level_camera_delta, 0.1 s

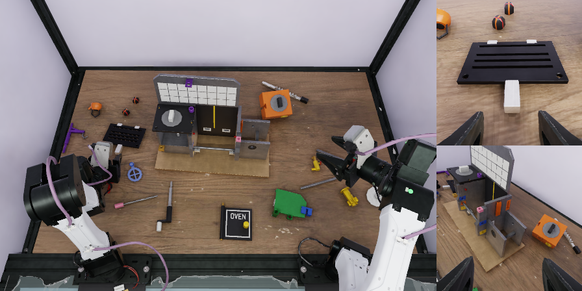R 269 686 402, -64 32 70, 69 -16 70, 52. L -335 945 523, 16 43 89, 98 0 -17, 43. Camera 979, 1 86 51, 100 -1 0

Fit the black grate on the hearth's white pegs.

R498525490484500509501 L500500500500500500499
